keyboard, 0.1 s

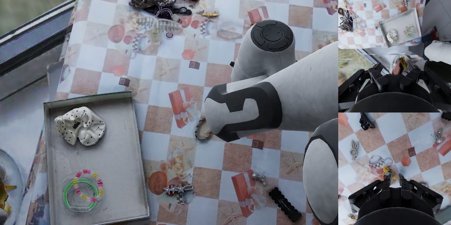R 170 929 358, 0 100 0, -55 1 -83, 26. L -334 624 300, -1 100 3, -18 2 -98, 85. Camera 952, 0 94 35, 100 0 0

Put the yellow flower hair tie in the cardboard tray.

R> r3 s2 x1
